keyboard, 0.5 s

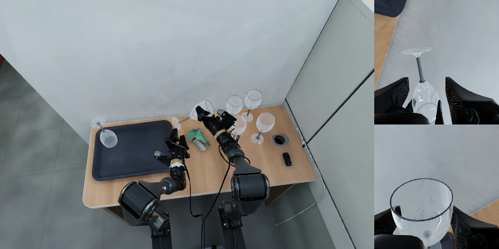R 54 814 587, -43 12 89, 56 81 17, 75. L -60 853 492, 1 5 100, -50 -86 5, 55. Camera 1047, -2 84 54, 100 3 0

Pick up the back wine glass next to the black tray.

R> a4 f3 s11 k3 q3 j3 x11
